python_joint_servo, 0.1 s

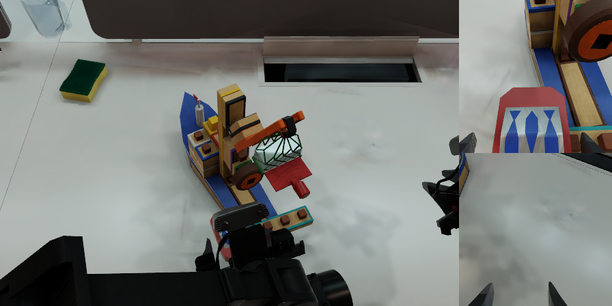R joints -20 67 54 -37 -37 -38, 323 -307 190, 65 40 -65, 53 -85 1, 39. L joints -71 120 86 -59 -63 -94, 267 -6 101, 80 32 -51, 36 -93 -2, 73. Camera -3 -8 719, 57 2 -82, 3 -100 0
right.servo_j([-0.356, 1.168, 0.936, -0.647, -0.650, -0.671])
right.gripper.move(0.039)
left.servo_j([-1.240, 2.099, 1.509, -1.032, -1.092, -1.637])
left.gripper.move(0.073)

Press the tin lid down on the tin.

right.gripper.move(0.040)
left.servo_j([-1.225, 2.096, 1.493, -0.973, -1.096, -1.600])
